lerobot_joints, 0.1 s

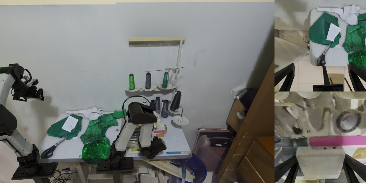R joints -81 114 19 35 -70 -56, 192 -430 94, 95 -4 -30, -4 -100 -2, 78. L joints 13 78 98 -85 6 12, 274 265 396, 44 -1 -90, -1 -100 1, 98. Camera -509 -311 886, 86 -6 -51, -8 -100 -1
{"right_j1.pos": -81.3, "right_j2.pos": 113.7, "right_j3.pos": 19.4, "right_j4.pos": 35.4, "right_j5.pos": -69.5, "right_j6.pos": -56.1, "right_grip.pos": 80, "left_j1.pos": 13.3, "left_j2.pos": 78.0, "left_j3.pos": 98.1, "left_j4.pos": -84.9, "left_j5.pos": 6.5, "left_j6.pos": 12.1, "left_grip.pos": 100}

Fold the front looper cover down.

{"right_j1.pos": -83.4, "right_j2.pos": 112.2, "right_j3.pos": 20.0, "right_j4.pos": 25.4, "right_j5.pos": -70.4, "right_j6.pos": -63.7, "right_grip.pos": 76, "left_j1.pos": 13.3, "left_j2.pos": 78.0, "left_j3.pos": 98.1, "left_j4.pos": -84.9, "left_j5.pos": 6.5, "left_j6.pos": 12.1, "left_grip.pos": 100}
